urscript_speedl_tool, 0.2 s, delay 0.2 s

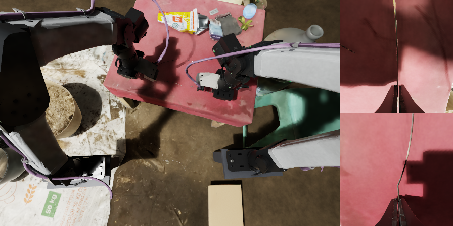R 196 538 211, -2 100 3, 21 -3 98, 2. L -123 535 286, 1 100 1, -29 1 -96, 1. Camera 563, 2 97 23, 100 -2 0

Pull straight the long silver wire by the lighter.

speedl(in_tool([-0.004, 0.000, 0.001, 0.01, -0.02, -0.01]), a=5) # right
rq_move(209) # right
speedl(in_tool([-0.006, -0.001, 0.001, 0.01, -0.02, 0.00]), a=5) # left
rq_move(208) # left
